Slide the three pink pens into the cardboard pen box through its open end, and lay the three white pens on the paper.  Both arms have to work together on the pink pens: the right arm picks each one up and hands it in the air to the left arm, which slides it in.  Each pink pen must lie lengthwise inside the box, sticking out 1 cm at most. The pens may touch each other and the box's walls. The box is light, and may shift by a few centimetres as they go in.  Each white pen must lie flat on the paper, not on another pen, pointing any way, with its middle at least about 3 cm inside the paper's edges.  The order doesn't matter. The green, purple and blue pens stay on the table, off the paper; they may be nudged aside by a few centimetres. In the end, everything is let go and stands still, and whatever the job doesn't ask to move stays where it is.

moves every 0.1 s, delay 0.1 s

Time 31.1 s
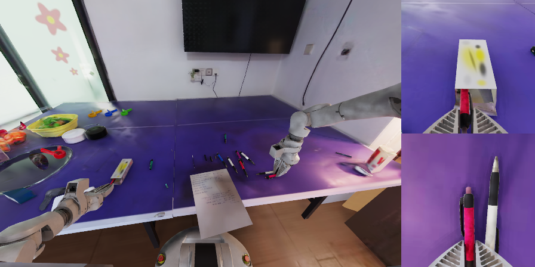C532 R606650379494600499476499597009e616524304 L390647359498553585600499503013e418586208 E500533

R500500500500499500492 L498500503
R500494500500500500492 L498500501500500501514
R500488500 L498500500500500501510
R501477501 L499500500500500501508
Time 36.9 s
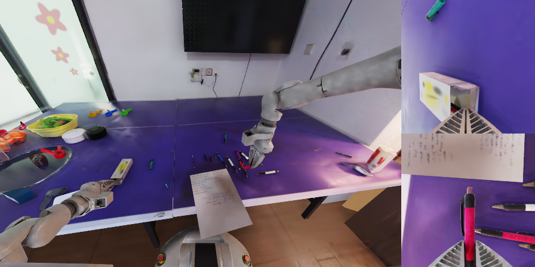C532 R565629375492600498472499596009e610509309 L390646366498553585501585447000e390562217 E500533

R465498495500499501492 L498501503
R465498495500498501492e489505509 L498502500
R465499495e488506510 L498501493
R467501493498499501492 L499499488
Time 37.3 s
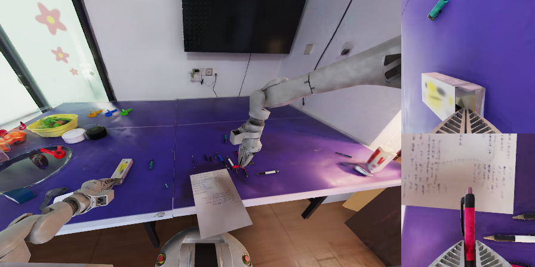C532 R551627374491600499471498596009e605508312 L390646367497553585501585447000e390562217 E500533

R465500493 L501495479500500499500
R465499495 L503491472
R465500495500499501492 L513490475500503497500
R465500495 L521488481500505495500
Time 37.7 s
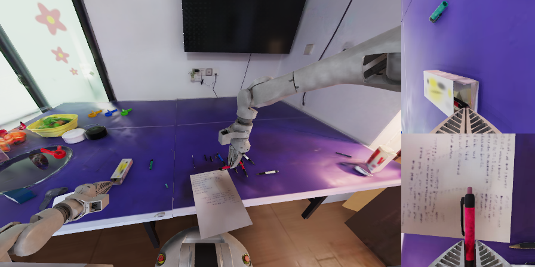C532 R538626373490599498470499595009e598509316 L391643360498552585501585448000e391558211 E500533

R465499494499499501492 L528485490501507493532
R464499494e482509509 L533484495502508492532
R465500495499499501492e482511509 L534483498502509492522
R468503493 L534482499501509492505
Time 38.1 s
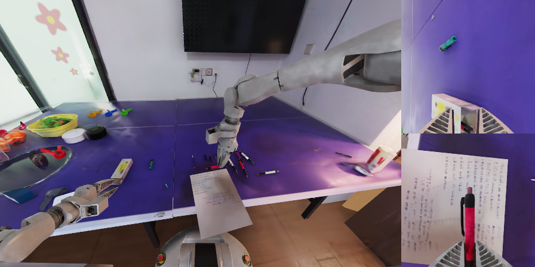C532 R524625371488599497469499595009e591511320 L402637356512550586503586449029e391554207 E500533

R466502494499499501492 L534483499501509492500
R464501494 L534486498501509492500
R464502494500499501492 L534487498500509492500
R464502494 L533486499499509492500
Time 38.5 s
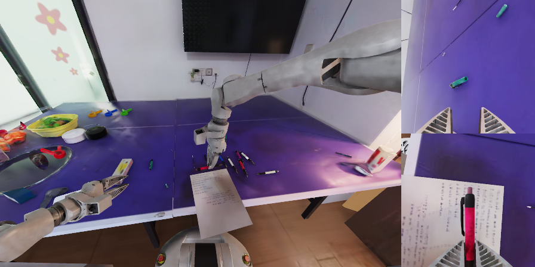C532 R511625370487599497468499595009e583513323 L417630356529547584506586450031e389551209 E500533

R464502494499498501492 L533487499499510491500
R464502494e475514505 L533487500499510491500
R464502493e475516504 L534489500498510492500
R465505492 L537490499498510492500
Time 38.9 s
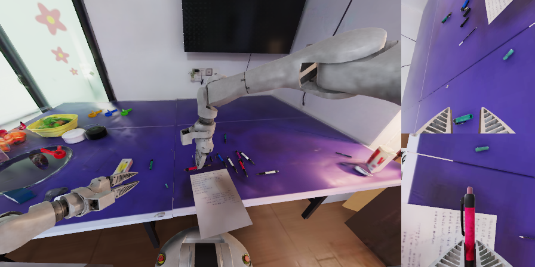C532 R497624369486599497467499594009e573516325 L430625356545543578510585448031e386550214 E500533

R466505493499499501492 L535492500498510492500
R469503493 L530493500498509493500
R477503494 L520494502498506495500
R480502495 L517496503499504497500
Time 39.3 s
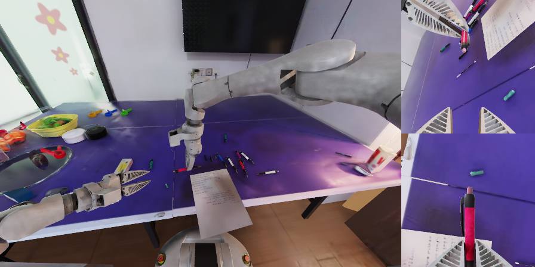C532 R485625367486599496466499594009e563520326 L444622355559540570511582444031e384550221 E500533

R482502495 L516498503499503498500
R483502495499499501492 L514498503499502498500
R487502495 L511498503499502498500
R489501496 L509498503
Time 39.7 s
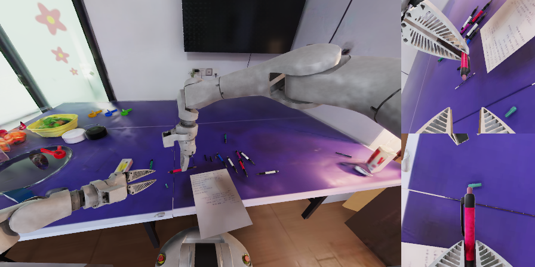C532 R480626367486599496466499594009e558522326 L450622356563539567511581443031e383550225 E500533

R491501497 L506499502
R492501497 L505500502
R492501497 L505500502
R491501497 L505500502
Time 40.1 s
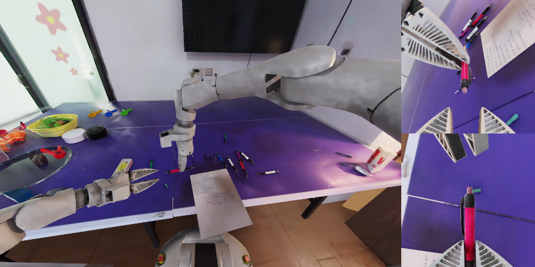C532 R477626366486599496466499594009e556522325 L452622356564538566511581442031e383551227 E500533

R492501497 L506500502
R493501497 L505500502
R495501498 L502500502
R496501498
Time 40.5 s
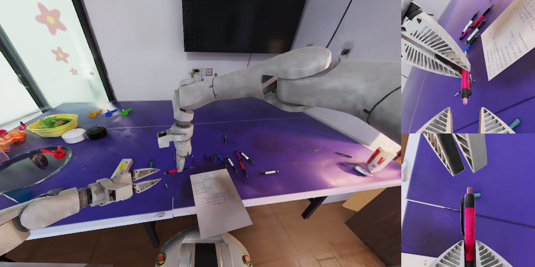C532 R475626366485599496466499594009e554523325 L454622357564538566512581442031e383551227 E500533

R497500498
R497500498
R497500498
R497500498
R498501498
R498501499
R498501499
hold
R499500499
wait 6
L503500501
L506500502
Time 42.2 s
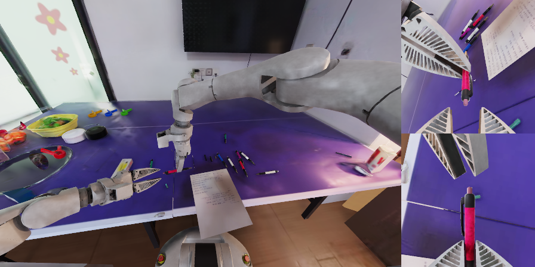C532 R475626365485599495466499594009e554523325 L454622357564539566512581442031e383552228 E500533

L511501504500501499500
L515502506
L516500509
L516499510
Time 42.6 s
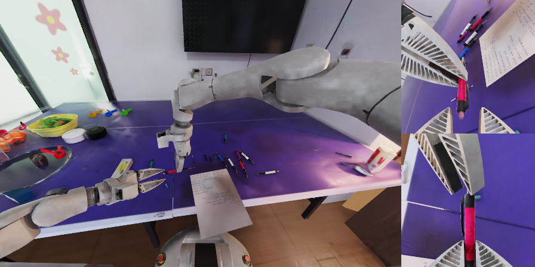C532 R475626365485599495466499594009e554523325 L460624358565539565512580441031e383553230 E500533

L511497508
L507497507
L503498504
L500498502
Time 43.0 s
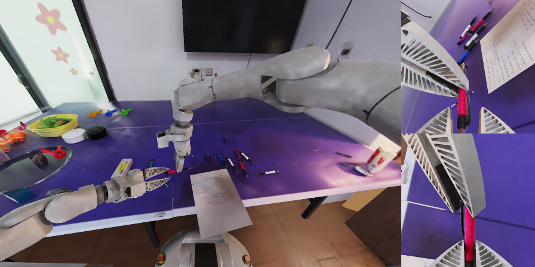C532 R475626365485599495466499594009e554523325 L464624360565539565512580441031e384555232 E500533

L499498501501500500468
L499498502501500500468
L499499501501500500487
L500499501501500500487
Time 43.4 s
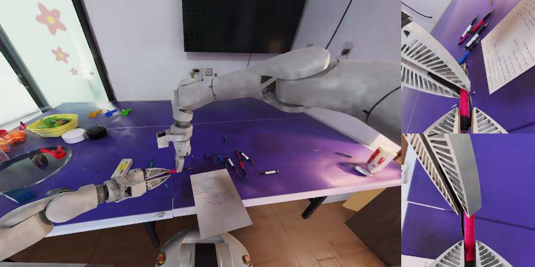C532 R475626365485599495465499594009e554523325 L464624361565538566512580441014e384555232 E500533

L500499501501500500487
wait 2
R500500499500500501520
R500500499500500501520
R500499500500500500517
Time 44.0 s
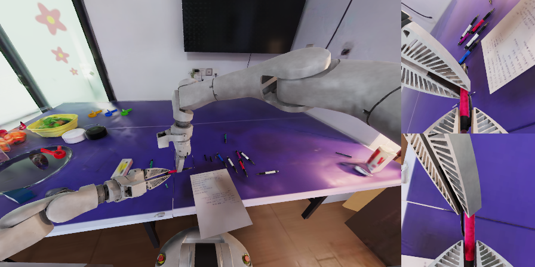C532 R475626365485599495465499594018e554523325 L465623361565538566512581442014e384555232 E500533

R499498500
R502494501 L494500498
R506491502 L490501497
R515486505500504500500 L482502493499498499490
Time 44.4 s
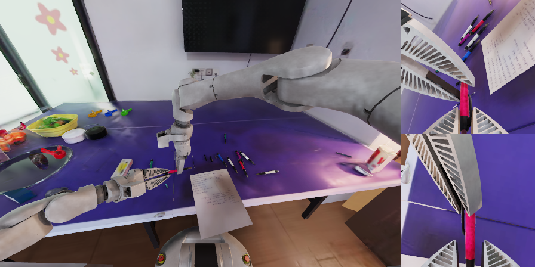C532 R475625365485599495465499594027e555522325 L464623360565538566511581442014e384555231 E500533

R521483507500507500500 L476502490497496498490
R529487510501513499500 L474502487493492496490
R533492510501518499500 L474503485491489495490
R536496509500520498500 L476504483489487494490
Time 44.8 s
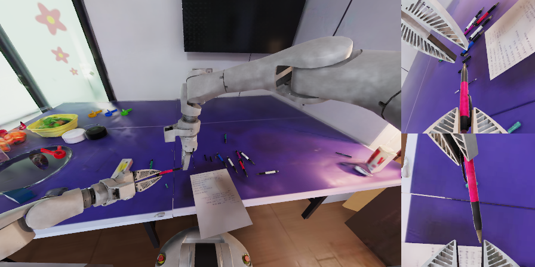C532 R482621367484599496474499597027e561519326 L455623358562538568517579441014e384553227 E500533

R537497509500521498500 L476505482489486493490
R536499508500521499500 L477505482489485493490
R538501506500521498500 L476505483489485492490
R538503505500520498500 L477505484489485492490
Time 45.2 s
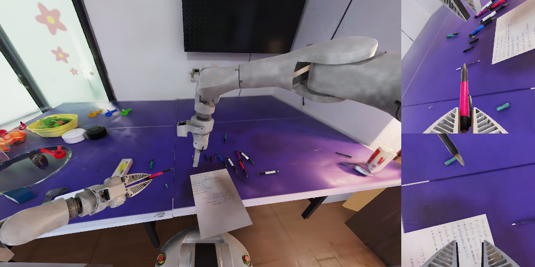C532 R497619371486599502507499600027e570519326 L444623352551543574537567436014e387550213 E500533

R538504505499520498500e519504498 L476505484490485492490
R539506505499521498500e518504497 L477505484491485492490
R538503509500521498500 L476506484491485492490
R538504508499521499500 L476506484491485492490
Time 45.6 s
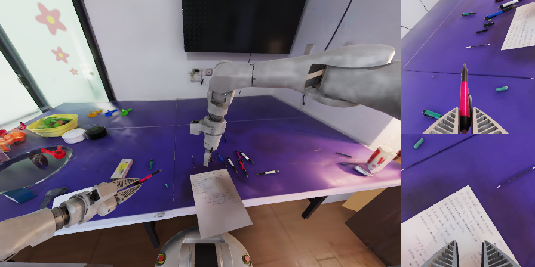C532 R511620373488599506535499594027e577522325 L434625347539548578557554438014e391548202 E500533

R540508505498521498500 L476506485491485491490
R539505509500521498500e518496495 L477506485492484491490
R538502511501521498500 L477506485492484492490
R538502512500521499500 L476506485493484491490
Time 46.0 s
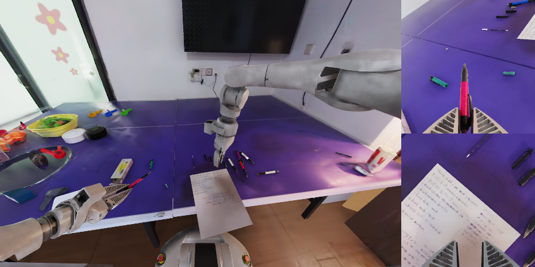C532 R525623374492599506560500580027e584523323 L424627341528553580575539447014e396547195 E500533

R537504511500520499500 L476506486494484491490
R537505511500520499500e519485493 L475507486494484491490
R536505511500521499500e518483493 L476507486494484491490
R533500516502521499500 L476508486494484491490
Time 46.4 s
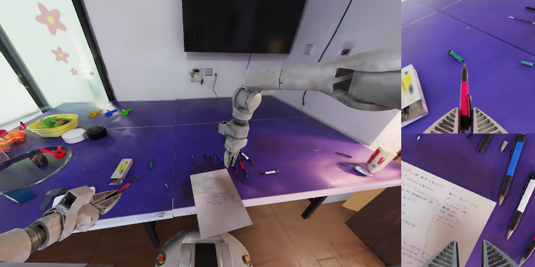C532 R538626375495600505578501562027e591522321 L416629337519557580588527461014e400547189 E500533

R535502513501520499500 L477507487495484491490
R535505510500519499500 L478507488495485492490
R531506509500517499500 L481507490496486493490
R522504507500513500500 L486505493498490494490
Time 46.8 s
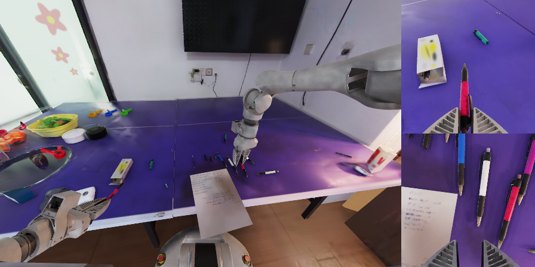C532 R553628379498600507594499535027e598519318 L405633331507562578598512482014e406550184 E500533

R518503505500511500500 L489503494498492495490
R517503504500509500500 L490503494498493496490
R515503505500508499500 L492503495499494496490
R512503503500507499500 L494502497499495496490
